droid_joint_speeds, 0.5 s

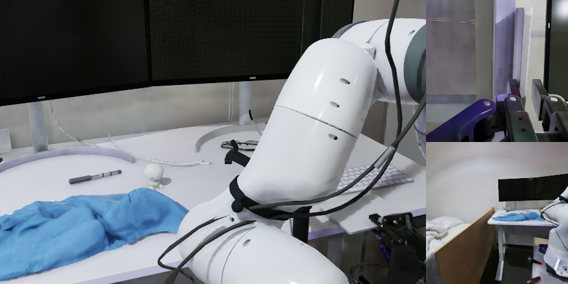R joints -144 31 -15 -134 95 82 -71, 406 -321 8, 94 35 2, -2 -1 100, 17. Camera -534 81 567, 93 -5 -36, -5 -100 0

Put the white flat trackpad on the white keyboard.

[0.01, 0.00, -0.01, 0.00, 0.01, 0.00, 0.00, 1.00]
